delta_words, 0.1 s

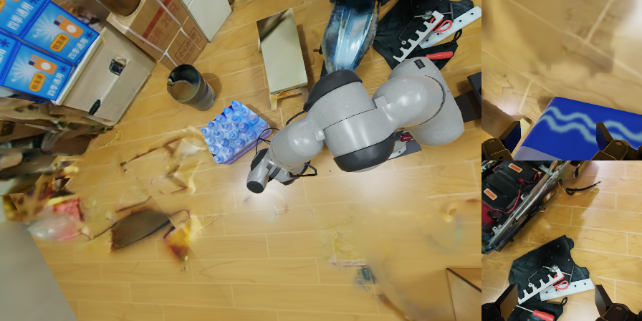R 753 621 679, -17 87 47, 96 3 29, 88. L -148 1060 96, 1 87 49, -78 31 -54, 88. Camera 1209, -27 96 3, 96 27 0

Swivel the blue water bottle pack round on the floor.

L left 14 down 28 away 15 tipaway 0
